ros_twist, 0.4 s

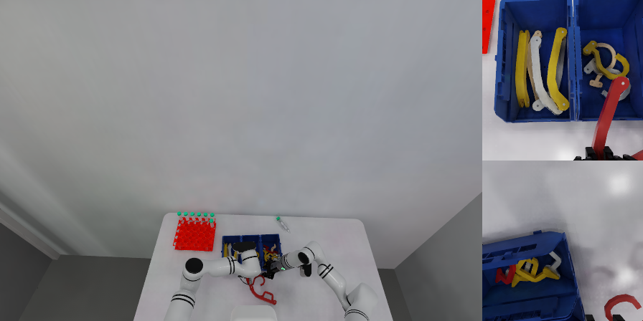R 371 -63 104, 11 46 -88, -98 19 -3, 25. L 359 19 75, 17 4 -99, 3 -100 -3, 12. Camera -58 28 1317, 68 1 -73, -1 -100 -2

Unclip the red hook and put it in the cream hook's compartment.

right_twist: {linear: {x: -0.017, y: 0.009, z: -0.012}, angular: {x: 0.03, y: -0.03, z: 0.19}}
right_gripper: {position: 0.026}
left_twist: {linear: {x: 0.000, y: 0.000, z: 0.000}, angular: {x: 0.00, y: 0.00, z: 0.00}}
left_gripper: {position: 0.000}
